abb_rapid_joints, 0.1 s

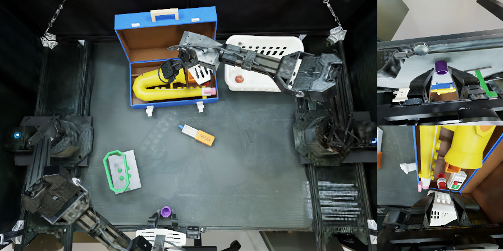R joints -25 35 -27 -8 92 -42, 225 -47 108, 7 -23 -97, 95 32 0, 38. L joints -45 44 -20 21 88 43, -253 91 24, 51 -2 -86, 6 100 1, 36. Camera -136 -5 860, 22 2 -98, -1 -100 -2
T_ROB_R: MoveAbsJ [-24.8,35.3,-27.5,-8.4,91.6,-41.7], vmax, fine, tool0;
T_ROB_R: g_MoveTo 37.9;
T_ROB_L: MoveAbsJ [-44.8,43.6,-20.2,21.2,88.3,43.1], vmax, fine, tool0;
T_ROB_L: g_MoveTo 36.1;

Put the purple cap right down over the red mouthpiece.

T_ROB_R: g_MoveTo 38.3;
T_ROB_L: g_MoveTo 0.0;
